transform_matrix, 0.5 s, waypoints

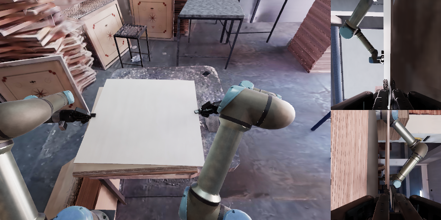R 574 -205 121, -28 96 1, 0 -1 100, 5. L 531 393 132, 6 -100 -4, 0 4 -100, 5. Camera -60 -54 895, 64 3 -77, 3 -100 -2
right matrix: -0.960 0.001 -0.279 0.574 -0.279 -0.006 0.960 -0.205 -0.001 1.000 0.007 0.121; gripper: 0.005
left matrix: -0.998 0.001 0.061 0.531 -0.061 0.044 -0.997 0.393 -0.004 -0.999 -0.043 0.132; gripper: 0.005

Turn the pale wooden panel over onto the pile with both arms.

right matrix: -0.960 0.002 -0.279 0.574 -0.279 -0.010 0.960 -0.205 -0.001 1.000 0.011 0.123; gripper: 0.000
left matrix: -0.998 0.002 0.061 0.531 -0.061 0.022 -0.998 0.393 -0.004 -1.000 -0.022 0.132; gripper: 0.000
